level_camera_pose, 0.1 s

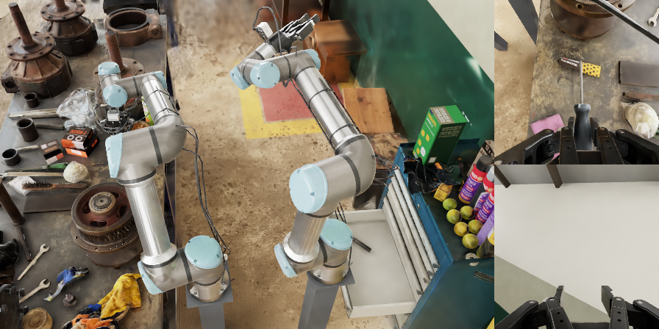R 207 735 1322, 75 -37 54, 38 -43 -82, 56. L -515 1258 1305, -5 99 -16, -99 -7 -15, 27. Camera 2138, 0 73 68, 100 0 0
R552684581575463554538457418056 L371814576495599484401493485027

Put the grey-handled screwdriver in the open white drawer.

L376809584495599485402492482000
